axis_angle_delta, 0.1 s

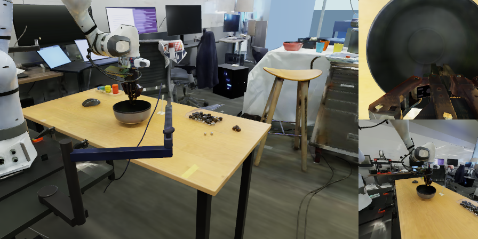R 519 -71 94, -2 0 -100, 10 99 0, 11. Camera -316 -940 501, 75 53 -39, 58 -81 0

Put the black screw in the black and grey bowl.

position: -1.0 0.6 -1.9; rotation: 0.05 -0.36 -0.93 2.3; gripper: 0.0
